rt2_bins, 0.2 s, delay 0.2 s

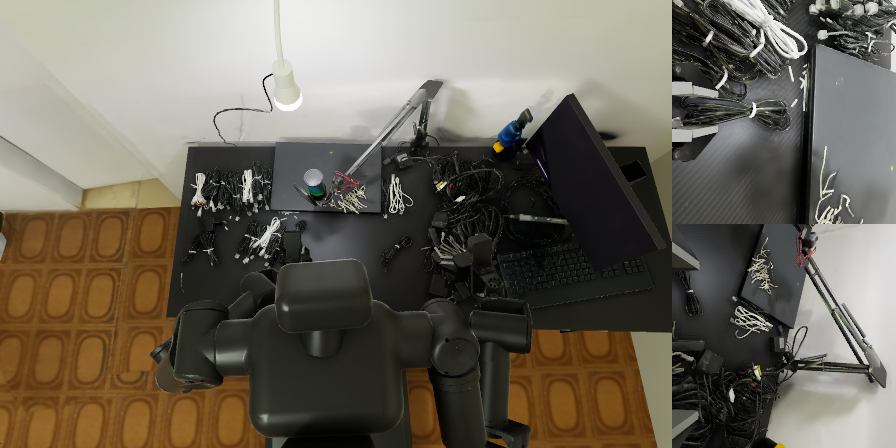R 256 -335 257, 79 20 -58, 26 -97 1, 107. L 304 91 23, 62 -1 -79, -2 -100 0, 26. Camera -32 -32 1389, 29 0 -96, -4 -100 -1

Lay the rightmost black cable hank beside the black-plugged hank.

0 128 128 128 128 128 128 0 127 128 131 128 128 129 255
